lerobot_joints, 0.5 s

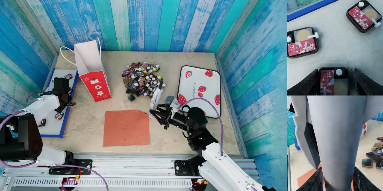R joints 26 47 20 18 -35 7, 224 -91 216, 48 87 -13, 84 -50 -21, 32. L joints 6 91 50 -27 -31 -53, 317 425 54, 25 54 -80, 91 -42 0, 44. Camera -45 -38 839, 47 -1 -88, 1 -100 2
{"right_j1.pos": 25.5, "right_j2.pos": 46.8, "right_j3.pos": 19.7, "right_j4.pos": 18.1, "right_j5.pos": -35.3, "right_j6.pos": 6.5, "right_grip.pos": 36, "left_j1.pos": 5.8, "left_j2.pos": 90.8, "left_j3.pos": 49.7, "left_j4.pos": -27.4, "left_j5.pos": -31.0, "left_j6.pos": -52.9, "left_grip.pos": 49}

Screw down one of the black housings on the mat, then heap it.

{"right_j1.pos": 25.3, "right_j2.pos": 47.1, "right_j3.pos": 19.9, "right_j4.pos": 19.4, "right_j5.pos": -35.5, "right_j6.pos": 6.3, "right_grip.pos": 0, "left_j1.pos": 5.9, "left_j2.pos": 90.8, "left_j3.pos": 48.5, "left_j4.pos": -27.7, "left_j5.pos": -29.8, "left_j6.pos": -52.7, "left_grip.pos": 37}
